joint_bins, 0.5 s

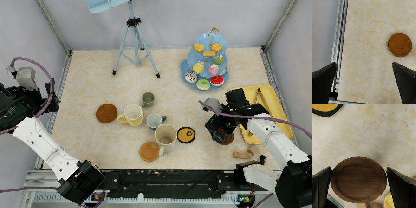R joints 14 64 44 -51 -17 -35, 198 -225 80, 22 37 -90, 78 -62 -6, 85. L joints 50 62 79 -63 35 29, 228 446 292, 81 8 -59, 10 -100 1, 89. Camera -160 12 950, 49 4 -87, 1 -100 -4

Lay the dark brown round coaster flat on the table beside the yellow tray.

126 133 111 150 127 126 126 128 128 128 128 128 128 255
